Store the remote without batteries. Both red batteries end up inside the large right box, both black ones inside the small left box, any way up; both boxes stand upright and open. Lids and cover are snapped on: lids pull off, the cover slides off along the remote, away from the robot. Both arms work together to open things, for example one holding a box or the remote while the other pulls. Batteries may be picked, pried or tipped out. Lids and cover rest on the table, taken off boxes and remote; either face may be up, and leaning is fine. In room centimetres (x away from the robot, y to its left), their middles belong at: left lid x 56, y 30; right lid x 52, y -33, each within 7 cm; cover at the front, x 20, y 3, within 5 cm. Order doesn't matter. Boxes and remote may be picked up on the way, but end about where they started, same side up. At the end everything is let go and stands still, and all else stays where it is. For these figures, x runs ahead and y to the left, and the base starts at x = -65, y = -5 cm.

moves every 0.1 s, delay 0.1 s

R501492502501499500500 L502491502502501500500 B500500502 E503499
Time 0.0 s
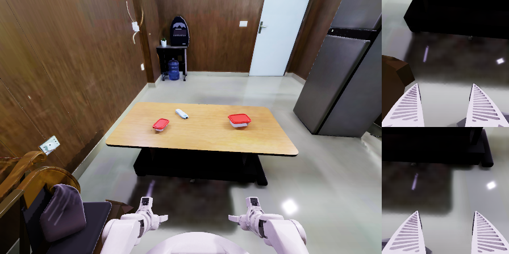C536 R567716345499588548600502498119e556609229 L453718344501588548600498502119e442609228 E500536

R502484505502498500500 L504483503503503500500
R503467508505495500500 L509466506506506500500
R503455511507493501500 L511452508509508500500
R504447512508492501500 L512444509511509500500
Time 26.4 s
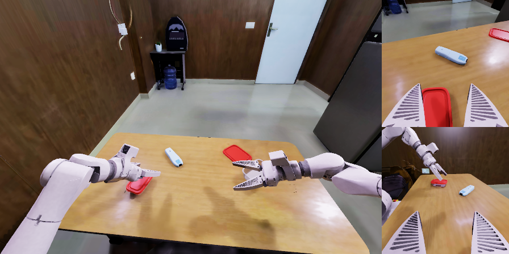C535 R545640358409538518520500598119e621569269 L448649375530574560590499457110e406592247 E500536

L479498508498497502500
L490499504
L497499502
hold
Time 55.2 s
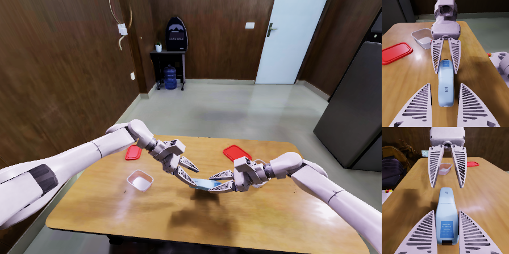C535 R521656358417555513516501599053e598593263 L507650361570570489484500401067e407561300 E500536

L510519497e508499507
L507509503
L505503502500499500494
L502501500500500500494
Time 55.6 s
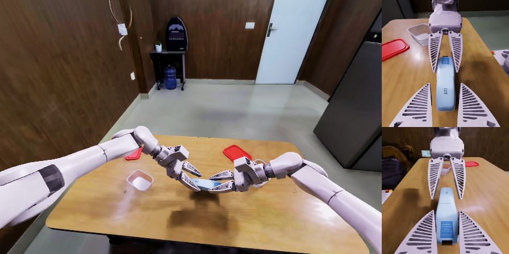C535 R521656358417555513516501599053e598593263 L510656360570570489484500401066e409561302 E500536

L500500499499500500488
L500501499499500500488
L501500499500500500488
L501500499500500500488
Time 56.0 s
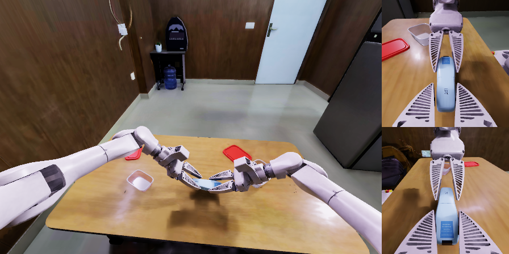C535 R521656358417555513516501599053e598593263 L510657360570570489485500401049e410562302 E500536

L500500499500500500488
L499500500500500500488
L500501500500500500488
L500501500500500500494
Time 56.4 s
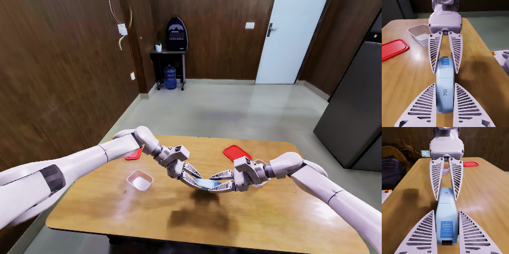C535 R521656358417555514516500599053e598593263 L510656360570570489484500401041e410562302 E500536

L499500500500500500494
L499500500500500500494
L500500500500500500504
hold
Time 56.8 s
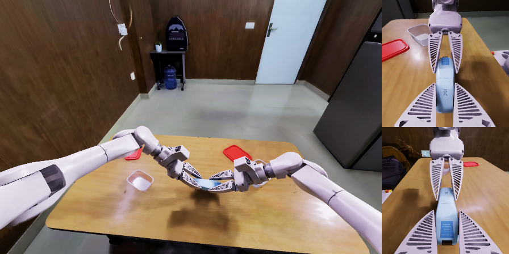C535 R521656358417555513516500599053e598593263 L510656360570570489484500401041e410562302 E500536

hold
L496500501
L493500501
L487500502
L483500503
L478496503e492488500
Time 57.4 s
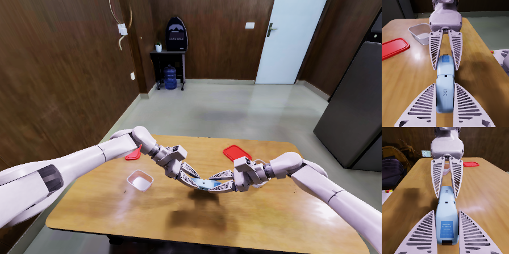C535 R521656358417555513516501599053e598593263 L507656361570570489484500401041e409561301 E500536

L473492504e490485500
L465485509
L464482508
L472486506
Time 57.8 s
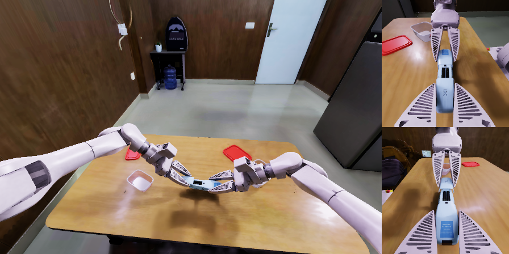C535 R521656358417555513516501599052e598593263 L496653362570570488484499401041e405556301 E500536

L482490504
L492494502e497490502
L498497501e499492503
L499496504
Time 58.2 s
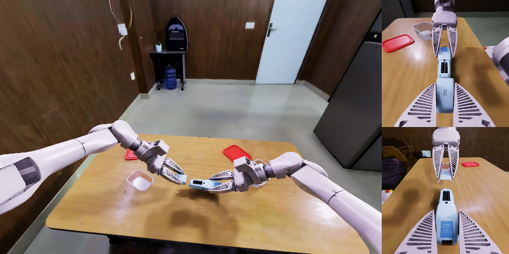C535 R521656358417555513516501599052e598593263 L489651362570570488484499401041e402553300 E500536

L501496503
L501498501
L501498500
hold
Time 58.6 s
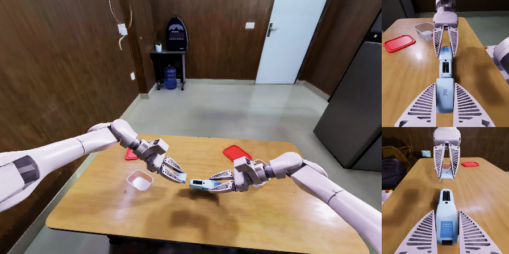C535 R521656358417555513516501599052e598593263 L489650363570570489484500401041e402552300 E500536

hold
R502499509500503500490 L498500493500499500490
R504498517500506500490 L495501486500498500490
R503493527500510500490 L486505468499495501490
R501489532500512501490 L480507454499492501490
